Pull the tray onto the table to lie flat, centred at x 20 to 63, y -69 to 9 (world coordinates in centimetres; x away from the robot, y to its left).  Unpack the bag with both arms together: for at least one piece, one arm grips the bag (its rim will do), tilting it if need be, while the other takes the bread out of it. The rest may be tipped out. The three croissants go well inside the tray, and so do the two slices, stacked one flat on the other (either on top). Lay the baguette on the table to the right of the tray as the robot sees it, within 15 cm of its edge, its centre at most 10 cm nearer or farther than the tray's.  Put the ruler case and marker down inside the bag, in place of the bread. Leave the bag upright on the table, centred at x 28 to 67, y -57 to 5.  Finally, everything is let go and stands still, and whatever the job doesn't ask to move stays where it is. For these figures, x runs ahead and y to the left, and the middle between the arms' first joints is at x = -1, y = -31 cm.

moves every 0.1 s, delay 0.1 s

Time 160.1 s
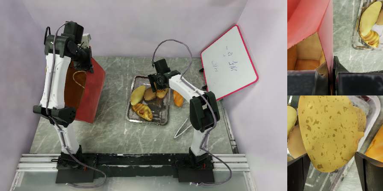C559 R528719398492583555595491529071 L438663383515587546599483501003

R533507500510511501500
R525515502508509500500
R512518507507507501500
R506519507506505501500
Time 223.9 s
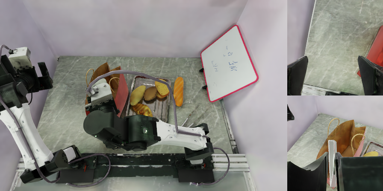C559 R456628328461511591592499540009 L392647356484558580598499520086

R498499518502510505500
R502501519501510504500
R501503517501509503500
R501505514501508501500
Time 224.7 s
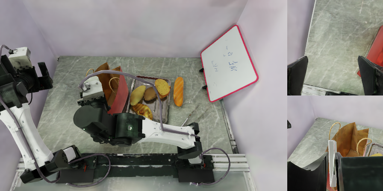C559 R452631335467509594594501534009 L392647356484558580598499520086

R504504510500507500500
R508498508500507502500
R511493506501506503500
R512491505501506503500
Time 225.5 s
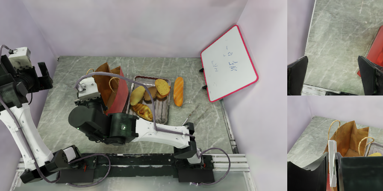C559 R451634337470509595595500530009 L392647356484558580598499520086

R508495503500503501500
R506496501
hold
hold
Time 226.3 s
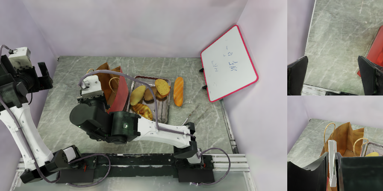C559 R453632337473509596596501527009 L392647356484558580598499520086

R496512508499502499500
R494524516497504498500
R493529519497505498500
R490540522495505496500
R487547520494504495500
R488545516494503495500
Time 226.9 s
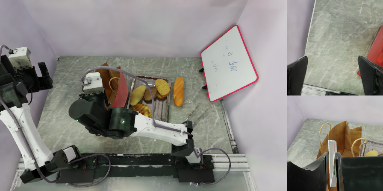C559 R453639344480512597598502520009 L392647356484558580598499520086

R488548516494503494500
R489549517493502494500
R489544514494502495500
R489548518494501493500
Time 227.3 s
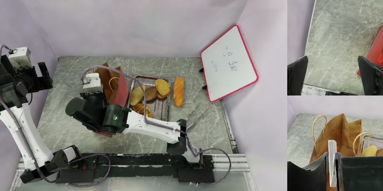C559 R452649350485517597599499515009 L392647356484558580598499520086

R488551521493501492500
R489546518494501493500
R489545523493500493500
R490542526492498493500
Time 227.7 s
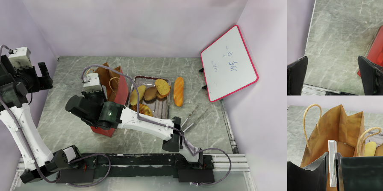C559 R451661356490523597599493512009 L392647356484558580598499520086

R492534523493497495500
R492536524493497493500
R490541522493496491500
R487539515494495491500
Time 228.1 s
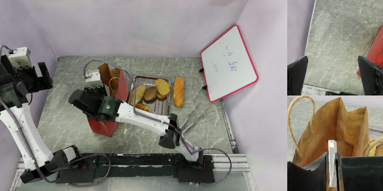C559 R451669364492529595599490512009 L392647356484558580598499520086

R486543513493495491500
R488542511492495493500
R491542511489495496500
R494542511487496499500
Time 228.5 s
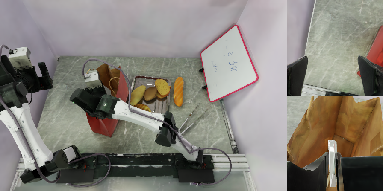C559 R449681369491537592598484516009 L392647356484558580598499520086

R496534508488497500500
R498532505488499503500
R497531501488501504500
R497530500488501505500
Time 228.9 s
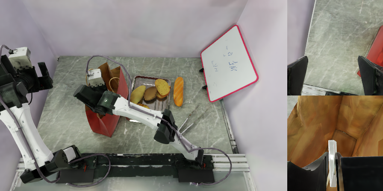C559 R450687371491546588598489516009 L392647356484558580598499520086

R497527500490501503500
R498522501492501503500
R498518501493502504500
R498516501493502505500
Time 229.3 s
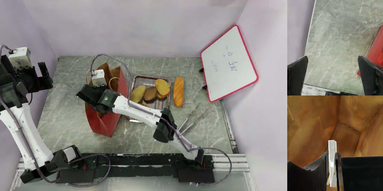C559 R451691372491551585599493514009 L392647356484558580598499520086

R499518501492503504500
R499519502492503504500
R499518501493502503500
R498514500495501502514
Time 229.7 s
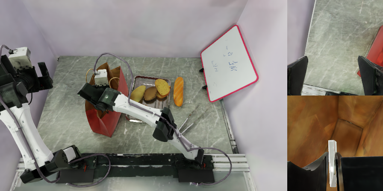C559 R451695373492555583599497511009 L392647356484558580598499520086

R497509499497500502513
R497508498497499501511
R497508498
R497508498
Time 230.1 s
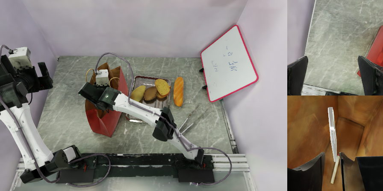C559 R451695373492556582599499510022 L392647356484558580598499520086

R498507499
R498507499
R499506500
R500505500
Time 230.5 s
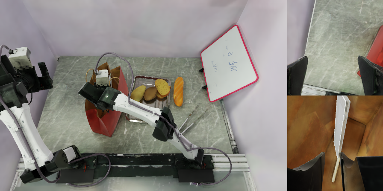C559 R451696372491558581599500511022 L392647356484558580598499520086

R500505500
R500505500
R500505500
R500504500
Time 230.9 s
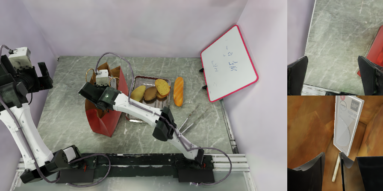C559 R451696372491558581599500512022 L392647356484558580598499520086

R500503500
hold
hold
hold
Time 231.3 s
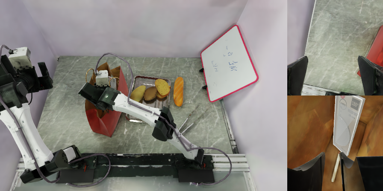C559 R451697373491558581599499512022 L392647356484558580598499520086

hold
R496486501507498499500
R491473502514496498500
R490463499519493494500
R490452496522491490500
R492440489522492492500
R495429485522495495500
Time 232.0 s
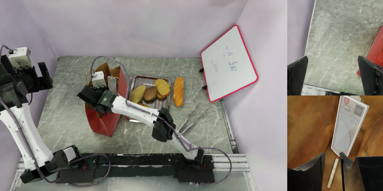C559 R448696372490550586597486519022 L392647356484558580598499520086

R500419480521500504500
R505424486517502507500
R507414482517504514500
R509425488514504514500
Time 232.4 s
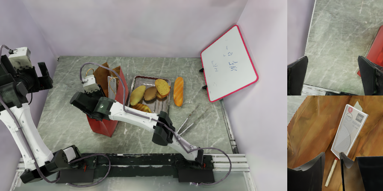C559 R445685366488538592596482521022 L392647356484558580598499520086

R511423475514505515500
R515423464513506515500
R513437466510505512500
R517433462509502512500
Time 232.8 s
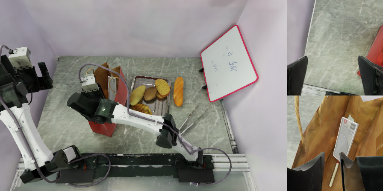C559 R445673357486529595598488518022 L392647356484558580598499520086

R523425464509501512500
R526431476508502511500
R535424476506500511500
R540424475504497509500
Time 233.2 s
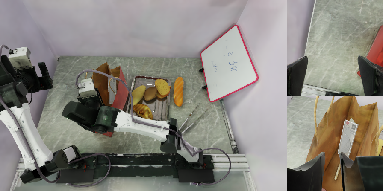C559 R447661351483523596598494519022 L392647356484558580598499520086

R533441479503497506500
R538449480501496504500
R543457483499495503500
R547463483497494501500
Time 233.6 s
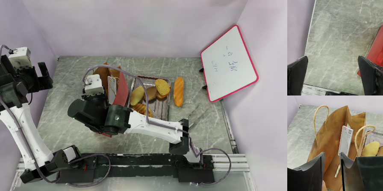C559 R455648346479522595597499522022 L392647356484558580598499520086

R552471484495494500500
R554477487494494501500
R555489490493494499500
R554496492492493499500
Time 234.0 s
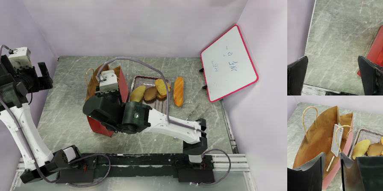C559 R469643342475527593596498527022 L392647356484558580598499520086

R553497495492494500500
R552498497492494500500
R537496497494495501500
R532496495495495501516
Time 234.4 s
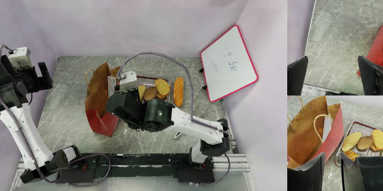C559 R485643342472534590595499531024 L392647356484558580598499520086

R528498496496495501516
R529502496496496499512
R528498497496496500500
R525493496497496501525
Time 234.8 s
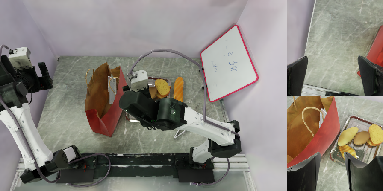C559 R491645342471538588595499532037 L392647356484558580598499520086

R521494496498496501525
R518497496498497500518
R514497497499497499500
R513495497499497499525
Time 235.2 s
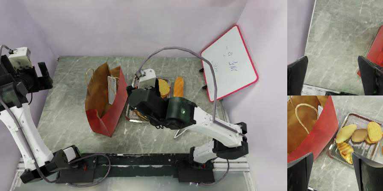C559 R495645341469540586594501533062 L392647356484558580598499520086

R514496497499497500525
R516495497499497500518
R516494497
R513492497
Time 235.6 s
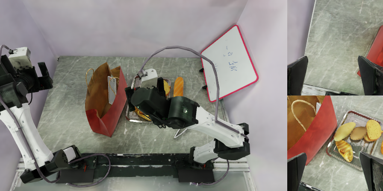C559 R497646342469542585594501534087 L392647356484558580598499520086

R509493497
R507495497
R506495498
R506495498
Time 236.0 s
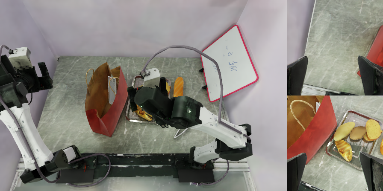C559 R499645341468542585594501535087 L392647356484558580598499520086

R505495499
R503497499
hold
hold
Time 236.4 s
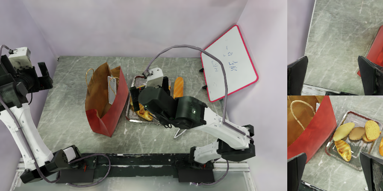C559 R500644341467541585593501536087 L392647356484558580598499520086

hold
hold
hold
hold
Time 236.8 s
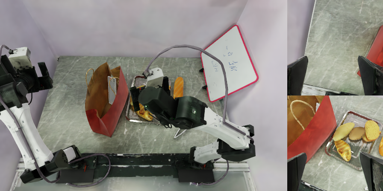C559 R500644341467541585593501536087 L392647356484558580598499520086

hold
hold
hold
hold
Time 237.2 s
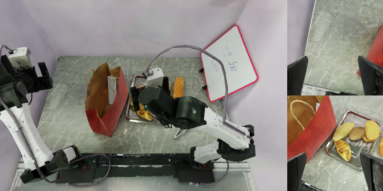C559 R500644341467541585593501536087 L392647356484558580598499520086

hold
hold
hold
hold
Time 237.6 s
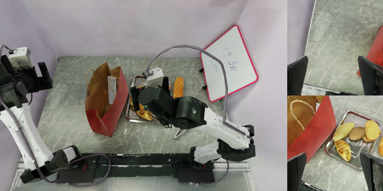C559 R500644341467541585593501536087 L392647356484558580598499520086

done
